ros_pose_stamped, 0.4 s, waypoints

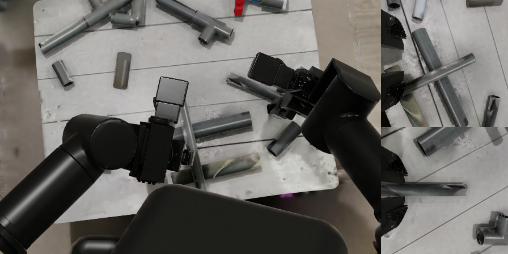R 424 -148 19, 18 22 -96, 93 -37 9, 20. L 288 79 92, 13 -4 -99, -19 -98 2, 35. Camera 119 29 1308, 18 0 -98, 2 -100 0
right_pose: {position: {x: 0.4240, y: -0.1482, z: 0.0187}, orientation: {x: -0.815, y: -0.562, z: -0.140, w: 0.041}}
right_gripper: {position: 0.0198}
left_pose: {position: {x: 0.2882, y: 0.0791, z: 0.0917}, orientation: {x: 0.993, y: -0.096, z: 0.066, w: 0.015}}
left_gripper: {position: 0.0349}

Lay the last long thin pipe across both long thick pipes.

right_pose: {position: {x: 0.4245, y: -0.1477, z: 0.0192}, orientation: {x: -0.815, y: -0.561, z: -0.140, w: 0.042}}
right_gripper: {position: 0.0091}
left_pose: {position: {x: 0.2812, y: 0.1754, z: 0.0925}, orientation: {x: 0.900, y: -0.431, z: 0.063, w: 0.029}}
left_gripper: {position: 0.0430}
